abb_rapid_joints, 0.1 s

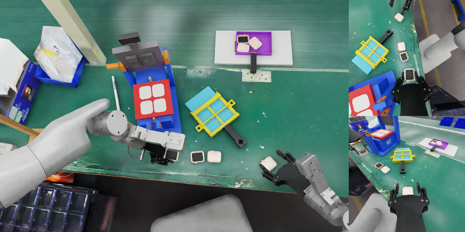R joints -19 97 -71 -125 42 -45 -40, 218 -295 59, 82 28 -49, 32 -95 0, 61. L joints -94 24 120 -90 -46 10 -49, 339 -12 80, -25 -42 -87, -87 49 0, 37. Camera 142 -60 857, 37 0 -93, -31 -94 -12
T_ROB_R: MoveAbsJ [-19.3,97.1,-71.1,-125.2,41.5,-45.4,-39.7], vmax, fine, tool0;
T_ROB_R: g_MoveTo 60.9;
T_ROB_L: MoveAbsJ [-94.0,24.4,119.8,-90.0,-46.3,10.2,-48.8], vmax, fine, tool0;
T_ROB_L: g_MoveTo 37.1;

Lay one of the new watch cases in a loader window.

T_ROB_R: MoveAbsJ [-20.0,96.9,-72.0,-124.4,40.2,-46.1,-40.4], vmax, fine, tool0;
T_ROB_R: g_MoveTo 62.4;
T_ROB_L: MoveAbsJ [-93.0,21.0,114.4,-93.1,-55.8,25.2,-37.7], vmax, fine, tool0;
T_ROB_L: g_MoveTo 23.8;
